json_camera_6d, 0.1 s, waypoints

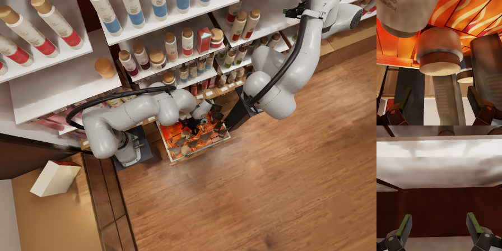R 552 -632 910, -32 -63 71, -92 38 -8, 91. L -16 62 1395, -47 68 56, 74 65 -17, 90. Camera 1120, -1 -25 -97
{"right": {"position": [0.552, -0.632, 0.910], "rotation": [0.221, 0.679, 0.700, -0.920, 0.383, -0.081], "gripper": 0.091}, "left": {"position": [-0.016, 0.062, 1.395], "rotation": [0.483, -0.337, 0.808, 0.739, 0.651, -0.170], "gripper": 0.090}}

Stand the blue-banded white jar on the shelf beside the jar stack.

{"right": {"position": [0.552, -0.632, 0.910], "rotation": [0.221, 0.679, 0.700, -0.920, 0.383, -0.081], "gripper": 0.091}, "left": {"position": [-0.021, 0.075, 1.421], "rotation": [0.483, -0.339, 0.808, 0.737, 0.656, -0.165], "gripper": 0.091}}
